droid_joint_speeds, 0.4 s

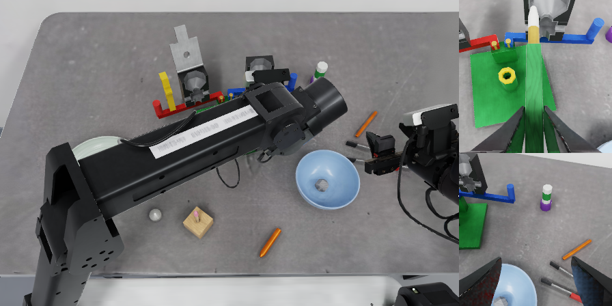R joints 4 44 41 -29 -10 -6, 285 -261 219, 80 21 -57, 26 -97 1, 60. L joints -59 121 113 -59 -36 -58, 345 -53 173, 65 6 -76, 10 -99 2, 14. Camera -9 14 713, 46 -1 -89, -1 -100 0

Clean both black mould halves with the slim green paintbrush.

[0.00, 0.00, 0.00, 0.00, 0.00, 0.00, 0.28, -0.01, 0.09, 0.17, -0.07, 0.00, 0.02, 1.00]
